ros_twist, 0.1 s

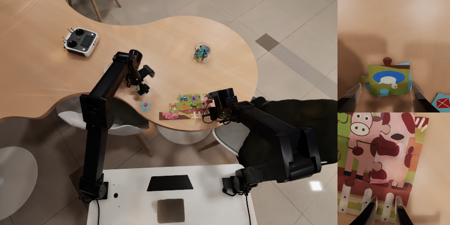R 330 -242 15, 35 6 -93, 17 -98 0, 23. L 486 139 20, 5 -8 -100, -78 -63 1, 63. Camera 11 -4 805, 39 -1 -92, -4 -100 -1

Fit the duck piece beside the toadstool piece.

right_twist: {linear: {x: 0.000, y: 0.000, z: 0.000}, angular: {x: 0.00, y: 0.00, z: 0.00}}
right_gripper: {position: 0.022}
left_twist: {linear: {x: -0.016, y: 0.008, z: -0.013}, angular: {x: 0.02, y: 0.00, z: 0.11}}
left_gripper: {position: 0.063}
